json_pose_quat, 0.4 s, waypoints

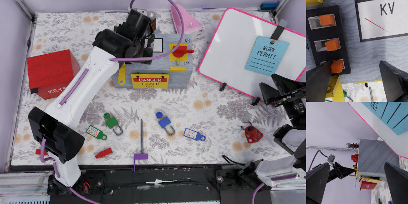R 318 -386 182, 96 29 7, 8 -5 -100, 87. L 418 76 202, 56 -9 -83, -18 -98 -1, 71. Camera 22 27 893, 31 -1 -95, -3 -100 0
{"right": {"position": [0.318, -0.386, 0.182], "rotation": [0.571, -0.562, 0.389, -0.455], "gripper": 0.087}, "left": {"position": [0.418, 0.076, 0.202], "rotation": [0.022, 0.951, -0.089, 0.295], "gripper": 0.071}}

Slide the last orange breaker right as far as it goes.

{"right": {"position": [0.318, -0.385, 0.187], "rotation": [0.569, -0.563, 0.378, -0.465], "gripper": 0.088}, "left": {"position": [0.413, 0.108, 0.230], "rotation": [0.029, 0.949, -0.094, 0.299], "gripper": 0.069}}
